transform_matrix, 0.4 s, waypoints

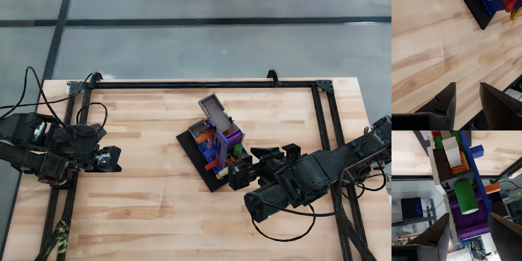R -20 -110 292, 66 44 -62, -38 90 23, 35. L -35 237 221, -9 -59 -80, -21 -78 59, 21. Camera -310 11 1041, 43 1 -90, 0 -100 -1
right matrix: -0.653 -0.377 0.657 -0.020 -0.079 0.896 0.436 -0.110 -0.753 0.232 -0.615 0.292; gripper: 0.035
left matrix: 0.975 -0.205 -0.089 -0.035 -0.218 -0.778 -0.589 0.237 0.051 0.593 -0.803 0.221; gripper: 0.021

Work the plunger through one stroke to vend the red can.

right matrix: -0.491 -0.487 0.722 -0.027 -0.219 0.871 0.440 -0.114 -0.843 0.058 -0.534 0.282
